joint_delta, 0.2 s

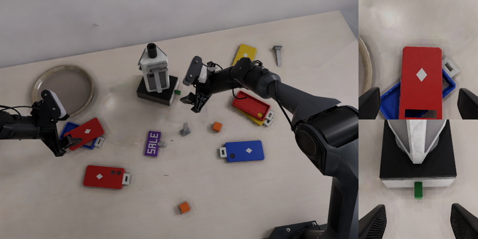R joints 3 130 -88 52 36 -86, 491 -97 53, 33 55 -76, 86 -52 0, 64. L joints 8 123 -81 -39 55 102, 432 259 77, 19 -48 -86, -94 -35 -1, 80. Camera 116 11 764, 37 -8 -92, -21 -98 0

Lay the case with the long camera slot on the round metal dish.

R500500500500500500501 L511511501511506515501
